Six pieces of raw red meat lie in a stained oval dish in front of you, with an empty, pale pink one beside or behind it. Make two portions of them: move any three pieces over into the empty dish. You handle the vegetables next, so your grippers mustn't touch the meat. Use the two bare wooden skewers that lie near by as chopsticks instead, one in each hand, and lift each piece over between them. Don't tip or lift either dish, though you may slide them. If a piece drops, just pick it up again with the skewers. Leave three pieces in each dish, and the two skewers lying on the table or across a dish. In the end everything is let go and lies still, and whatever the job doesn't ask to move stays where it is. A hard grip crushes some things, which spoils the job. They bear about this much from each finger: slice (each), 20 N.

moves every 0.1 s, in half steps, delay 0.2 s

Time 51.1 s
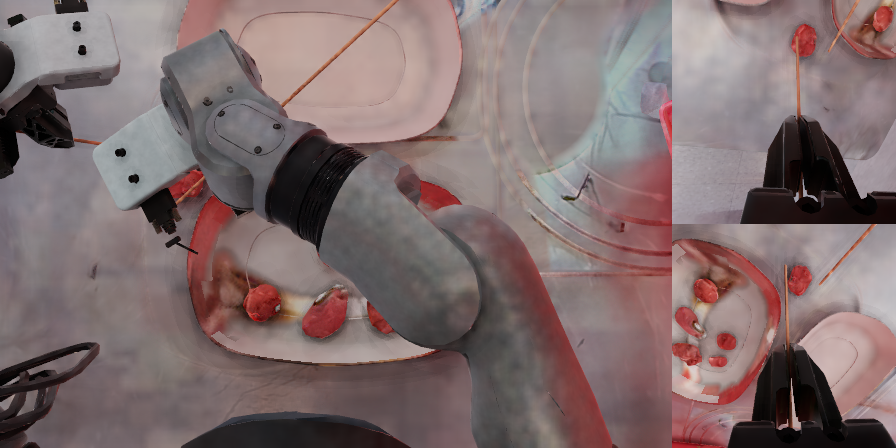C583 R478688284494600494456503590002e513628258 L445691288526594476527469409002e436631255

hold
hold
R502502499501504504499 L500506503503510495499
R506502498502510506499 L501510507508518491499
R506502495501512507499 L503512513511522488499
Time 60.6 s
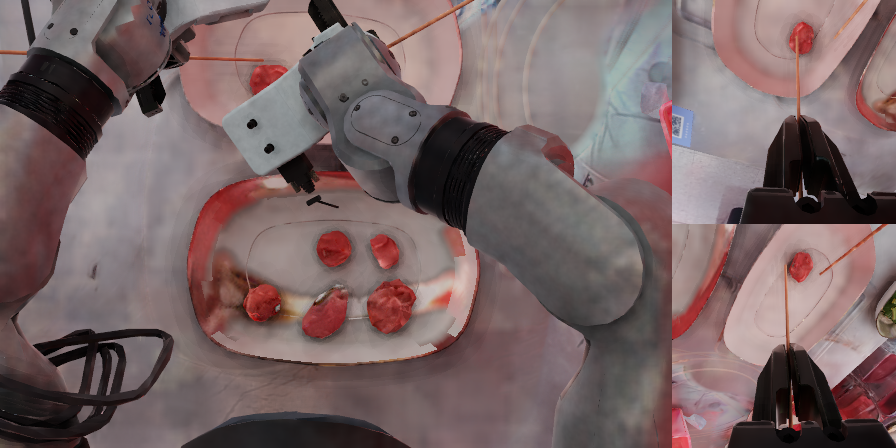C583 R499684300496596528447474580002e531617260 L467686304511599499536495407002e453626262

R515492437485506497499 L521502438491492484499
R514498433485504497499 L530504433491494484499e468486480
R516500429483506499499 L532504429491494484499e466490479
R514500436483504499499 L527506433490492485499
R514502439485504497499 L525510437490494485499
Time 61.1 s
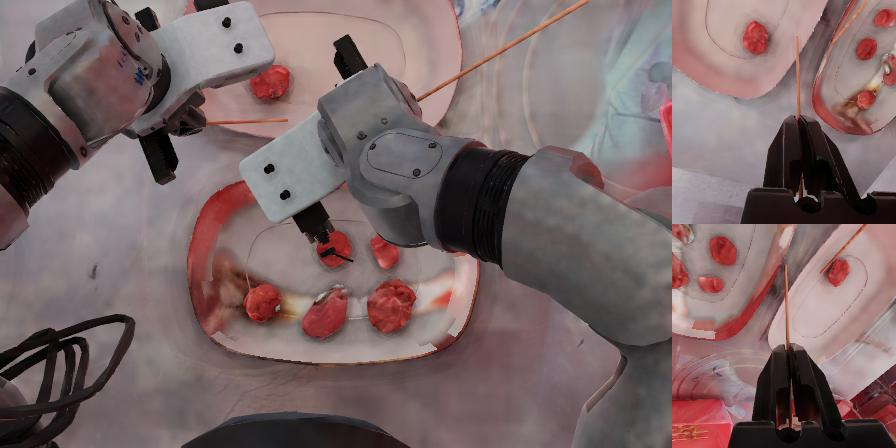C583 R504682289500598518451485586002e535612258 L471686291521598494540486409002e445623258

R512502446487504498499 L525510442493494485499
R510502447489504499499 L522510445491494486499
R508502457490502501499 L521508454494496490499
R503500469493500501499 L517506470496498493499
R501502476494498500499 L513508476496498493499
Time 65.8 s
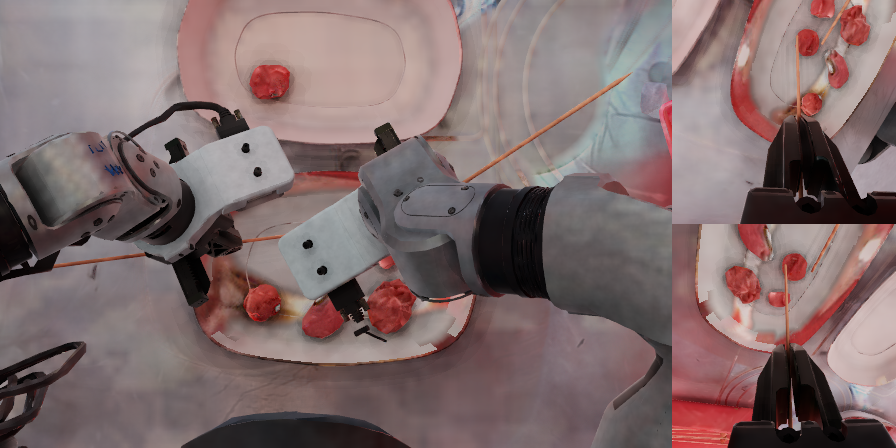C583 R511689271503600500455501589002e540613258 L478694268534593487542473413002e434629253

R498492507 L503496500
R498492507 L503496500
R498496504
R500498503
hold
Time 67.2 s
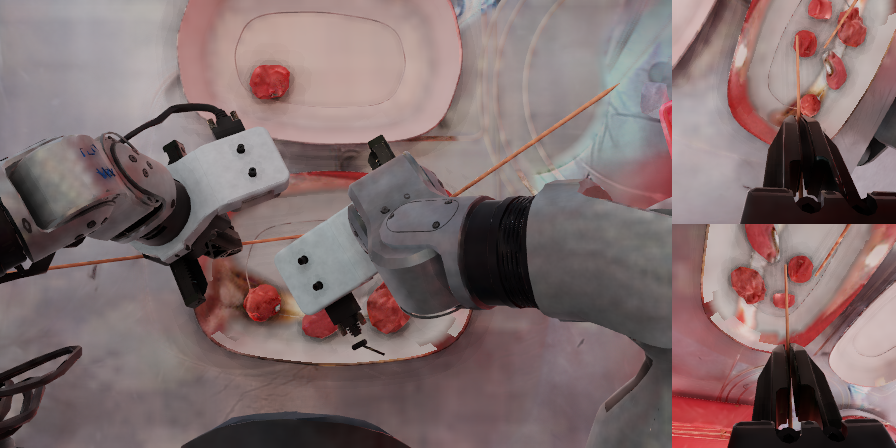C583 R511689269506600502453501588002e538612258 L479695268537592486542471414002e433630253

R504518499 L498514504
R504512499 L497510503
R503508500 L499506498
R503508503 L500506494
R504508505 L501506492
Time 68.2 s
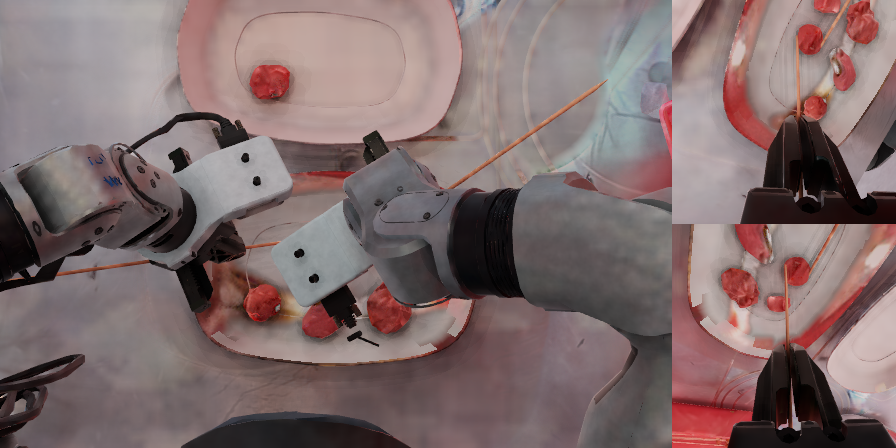C583 R510692271505600502453501588002e537614259 L479699267536592488542472414002e433632253

R504482499 L499478493
R503466500 L499466496
R502474499 L499474496
R499490496 L499490493
L499500493e497510500
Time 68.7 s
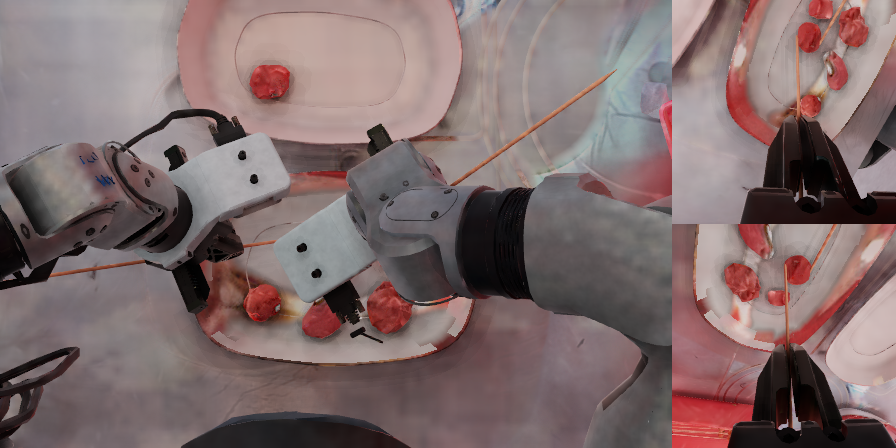C583 R511688271506600502453501588002e538612258 L479695267536592489542473413002e432630252

L502500496
hold
hold
hold
hold
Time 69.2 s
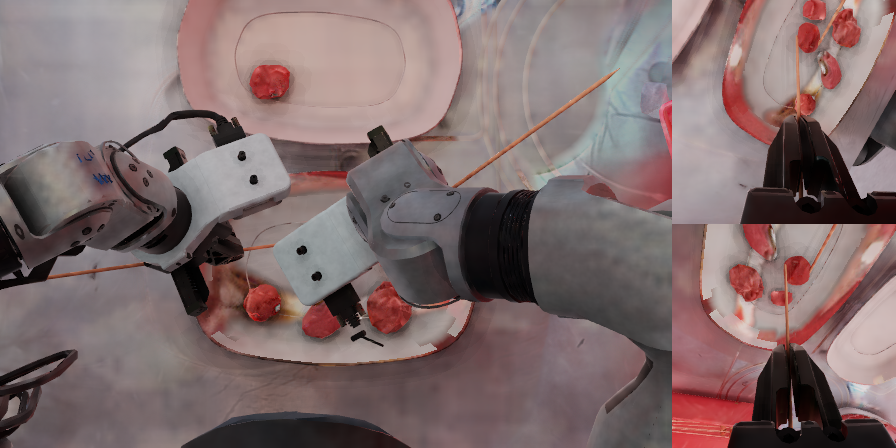C583 R511688271506600501453502588002e538612257 L479694266537592487542471414002e432630252

hold
R500494503 L500496500
R500490503 L500492503
R503482510 L501484507
R504480515503502500499 L504478515503500500499
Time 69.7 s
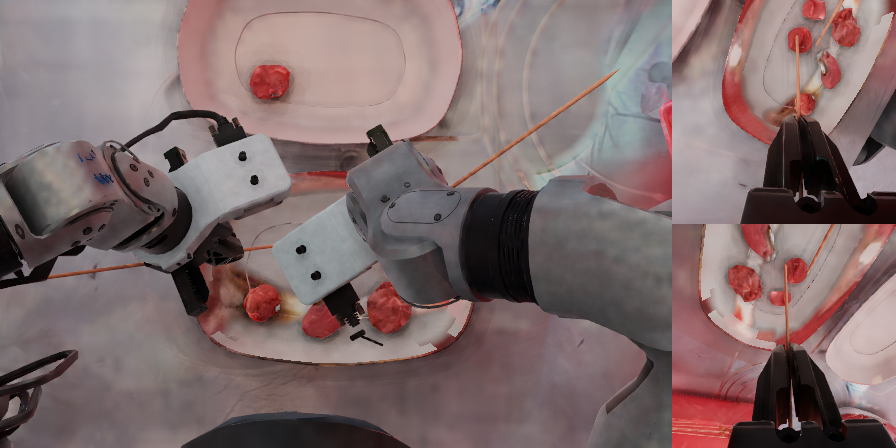C583 R511687271506600501453502588002e538611257 L479694266536592487542471414002e432630252

R508480525 L508478528
R510482531504502499499 L510478533503500500499
R515484540506502500499 L510482543506500500499
R515488542506502500499 L507486549507500502499
R517492545507502502499 L510490552507500502499
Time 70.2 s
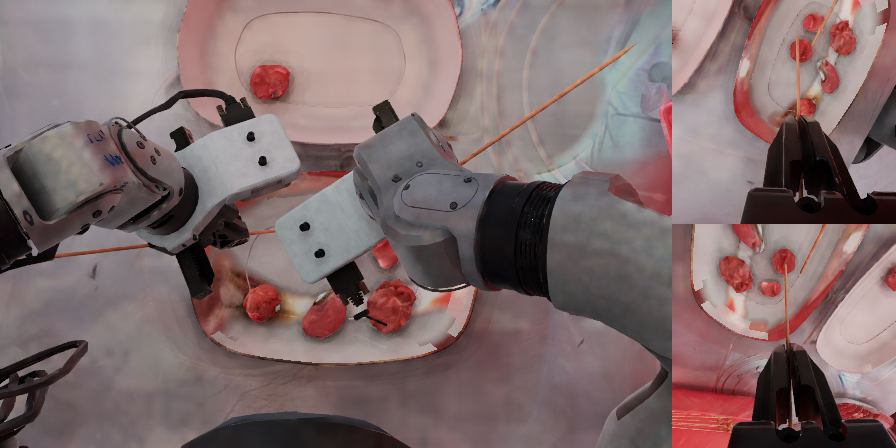C583 R512683275505600503454500589002e540610256 L481690270536593487541472413002e435628254

R517496545506502500499 L510492555508500504499
R519502544506502500499 L508496553508500504499
R519506541504502499499 L507496555510498502499
R519506541504502499499 L508496556508498501499
R520506543504504499499 L508494556508500501499
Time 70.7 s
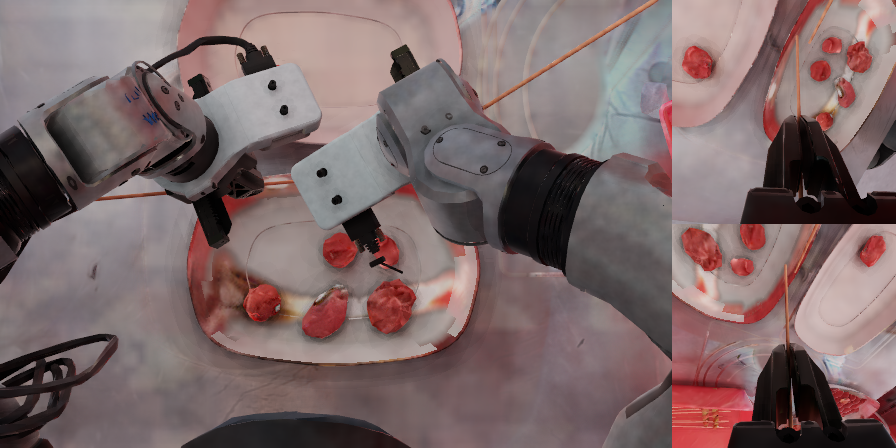C583 R514681284503600508455494589002e542610256 L483689279534594490539476411002e440628258

R519508541504504499499 L511496556508500501499
R519508541504502502499 L506496557511500501499
R519512541504502502499 L508502556511500501499
R519516541504502502499 L507504555510500502499
R519522541504504499499 L505512553510498502499
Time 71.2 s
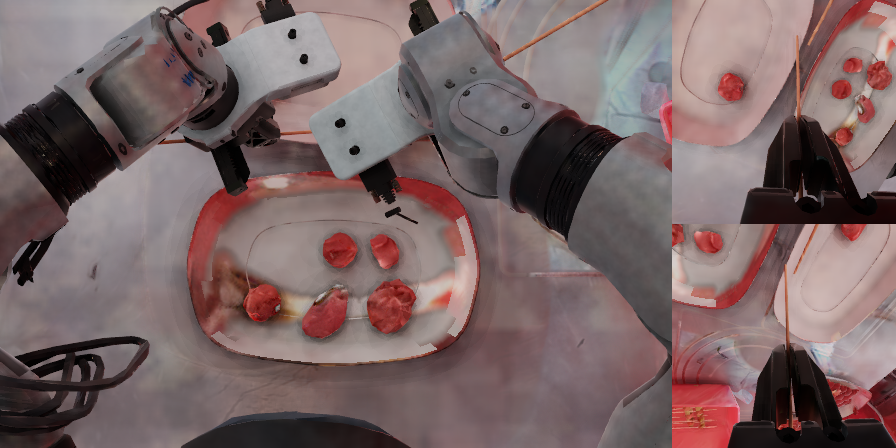C583 R517682295502599513456489589002e542614257 L486689290533594494538481410002e448629261

R517528538504502499499 L503520550507498502499
R516536534 L499528545507498502499
R516540528504502499499 L501532541507500502499
R512538521 L495532531507498502499
R512534514 L494528521506498500499
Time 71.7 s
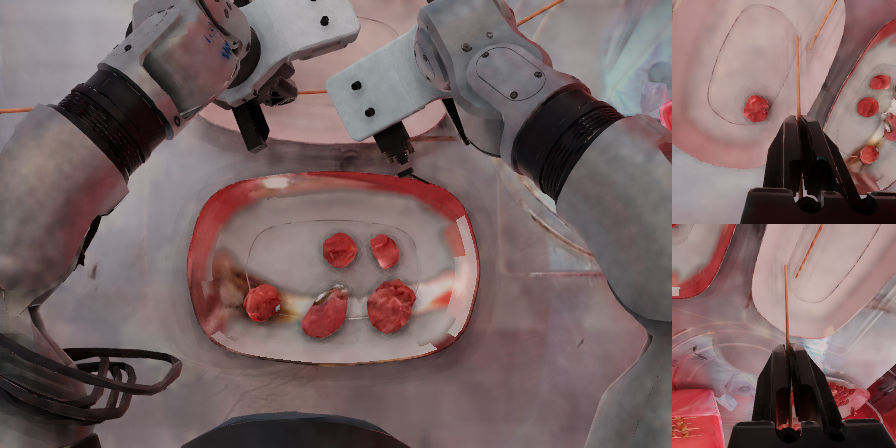C583 R519687302501599516457486589002e541619260 L489694299532595498537485408002e456633264

R510524505 L492516515
R508514501 L493506514
R508508494 L493498516
R508506485 L491496518
R508498485 L491486518
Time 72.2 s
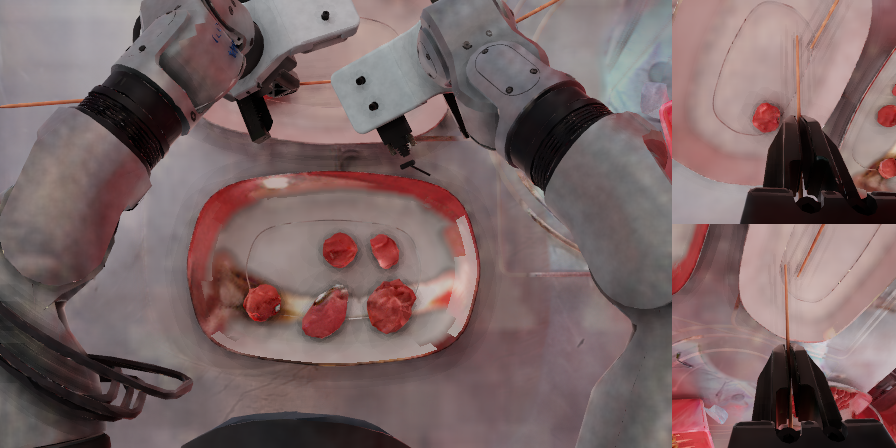C583 R520692305500598518458484589002e540623261 L489699302533595500538487408002e458637264

R507486489 L489478515
R503468495 L491464511
R505458496 L493452511
R489460475494500500499 L477458482500496503499
R478466456491498502499 L464466454496494501499
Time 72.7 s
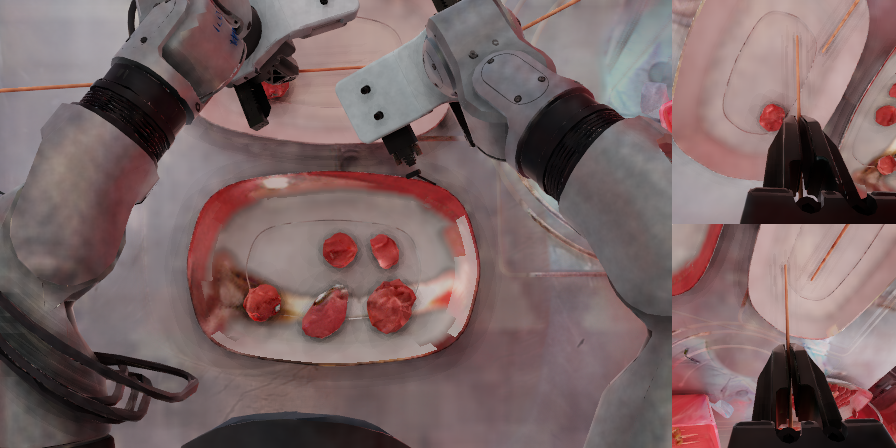C583 R521689303501598518457484589002e542620260 L489695304533594500537487408002e459635264

R476476453491498502499 L472478442493496498499
R470486446491498502499 L481486435493500498499
R465494440490498501499 L476490434493498498499
R465496440491498502499 L473490434493496498499
R467498439490498503499 L473492431493496498499
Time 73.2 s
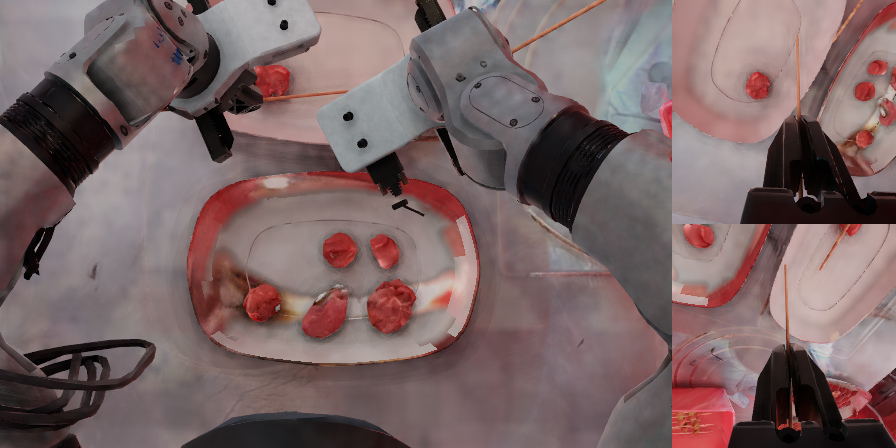C583 R517683294500599513456488589002e543614258 L481690295532595498542484411002e447629261

R464500436490496503499 L472494427495498497499
R465500440491496502499 L473494431495498497499
R464502439490496501499 L473498428492498496499
R464504436488498502499 L471500425492496496499
R466504437490498503499 L472502429492496496499
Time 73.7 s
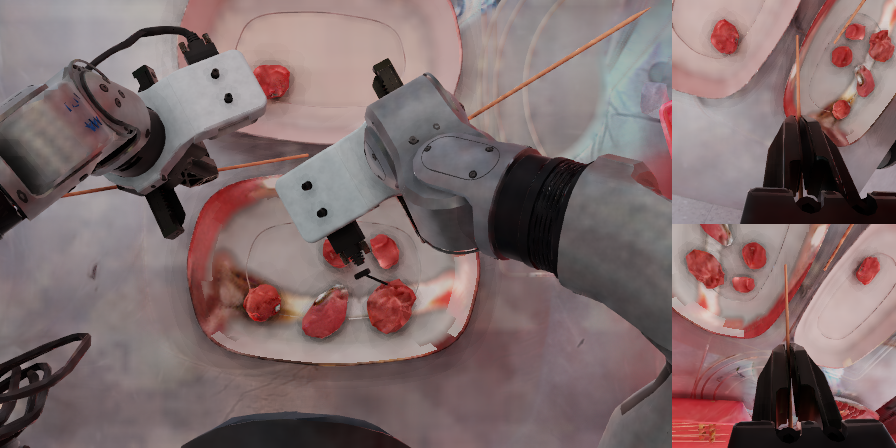C583 R509683281498600507454493588002e541611257 L474688280534594496545480413002e434627253

R468504441491498502499 L473504431492498496499
R470504446493498501499 L476506437493498498499
R473504452493498501499 L476508444493496498499
R479504460493498501499 L484508453493498498499
R485504470 L489506468
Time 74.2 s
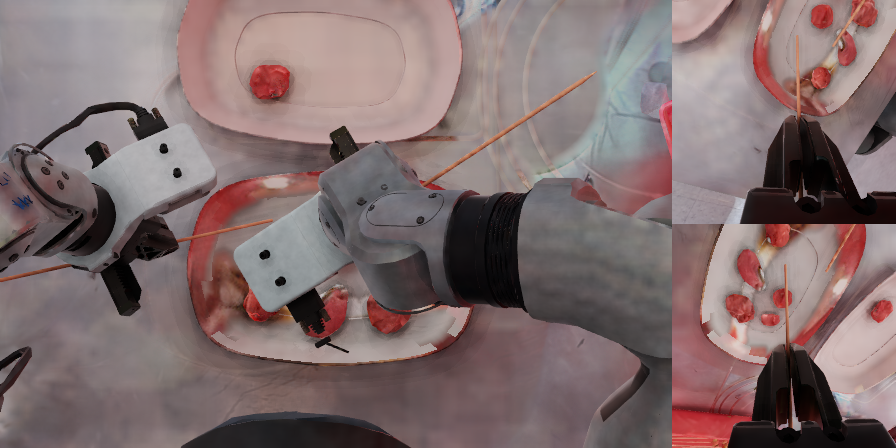C583 R502684269497600500452498588002e536610257 L466689266535593493548475416002e425626242

R489504478 L491508474
R489506481497500500499 L491510476496498498499
R490508482 L490512479
R493508482496500501499 L493510482
R496508485 L493510485
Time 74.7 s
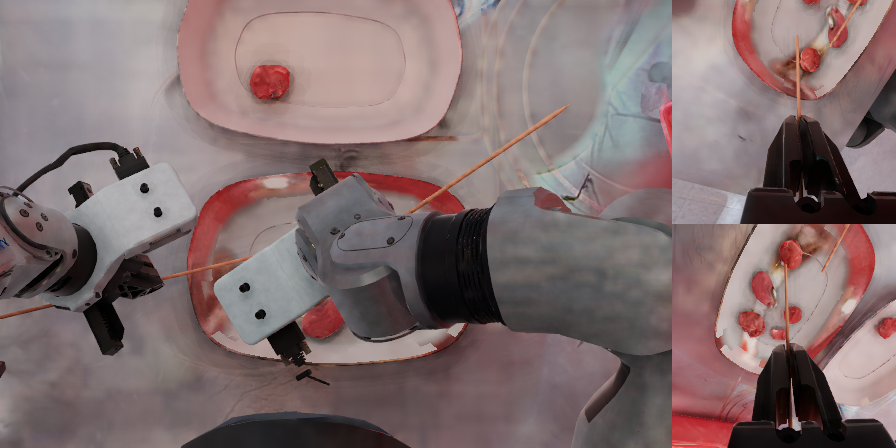C583 R499685264497600498451500587002e534610257 L464690260536593491549473417002e422627237

R496508483 L494508487497498500499
R497510484 L494508487
R497510481494500500499 L494508487
R498510486494500500499 L494508487
R500508487494500500499 L496506493
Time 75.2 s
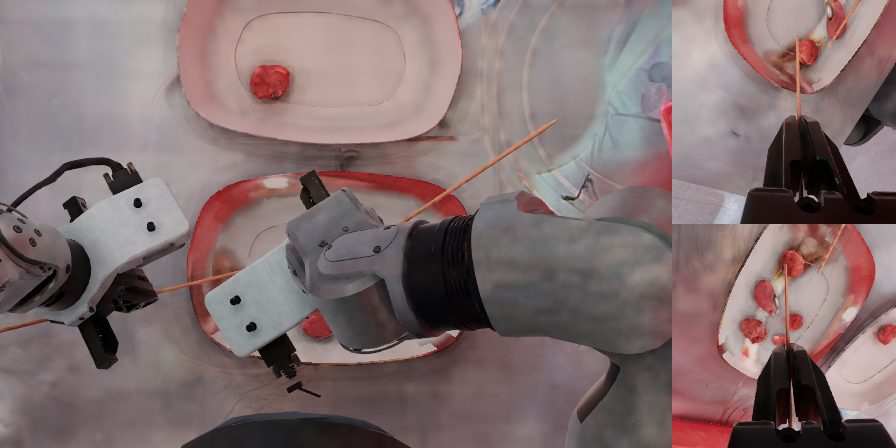C583 R497685262496600498451499587002e532611257 L463691258537593491550472418002e421627235

R502506490 L498504494
R502506493 L497504497
R504506492 L497504497
R502506493 L497504497
R502504493 L499504496
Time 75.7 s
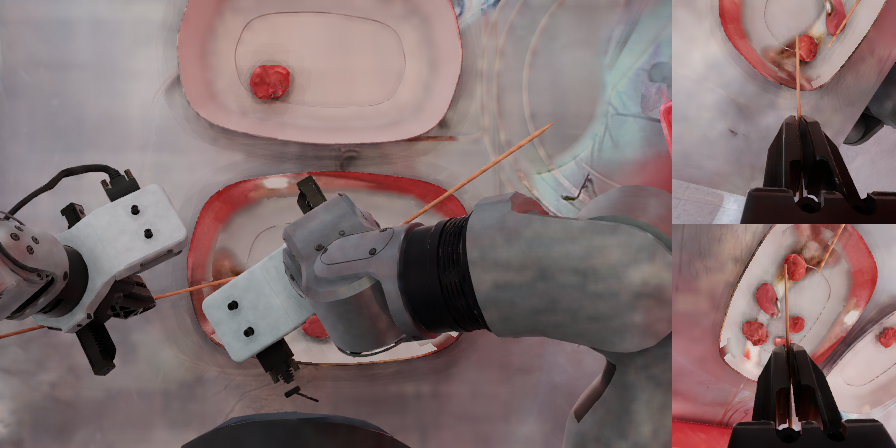C583 R497686261496600497450500587002e532611258 L462691257537593491550472418002e421627234

R500502494
hold
hold
hold
hold
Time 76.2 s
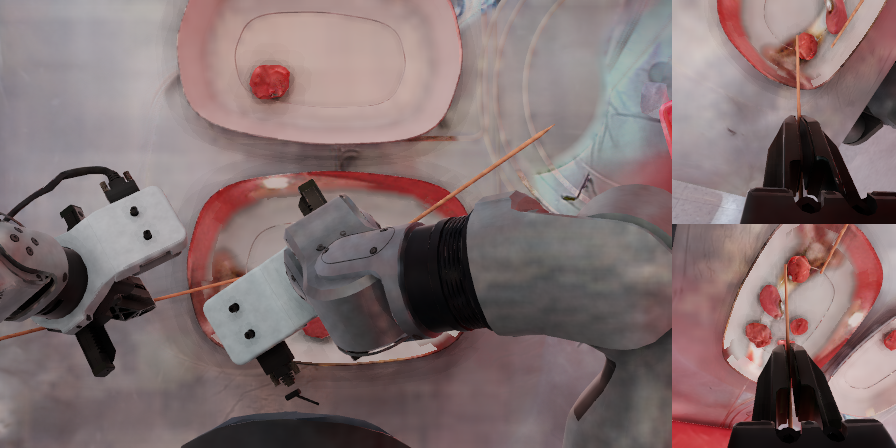C583 R497686260496600496451502587002e531612258 L462692256537592490550472418002e421627234

R499508496506500492499 L506506500495502507499
R496516493512502487499 L510514502492506512499
R497526497511504488499 L509526498492506509499
R498530507509504495499 L501534502
R499526511 L500530503
R502520509 L501520507
R504510507 L500508506
